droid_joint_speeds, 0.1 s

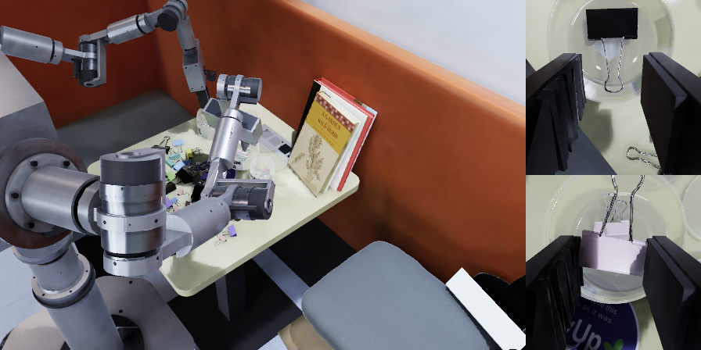R joints 157 -102 -95 -52 16 84 17, 497 16 88, 32 28 -90, 40 -91 -14, 33. L joints 27 89 -67 -67 -36 105 -17, 517 210 120, 12 -8 -99, -56 -83 0, 30. Camera -107 -822 939, 46 56 -69, 77 -64 -1

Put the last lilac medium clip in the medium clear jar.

[0.07, -0.03, -0.01, 0.25, 0.00, -0.17, -0.02, 0.70, 0.00, 0.00, 0.00, 0.00, 0.00, 0.00, 0.00, 0.59]
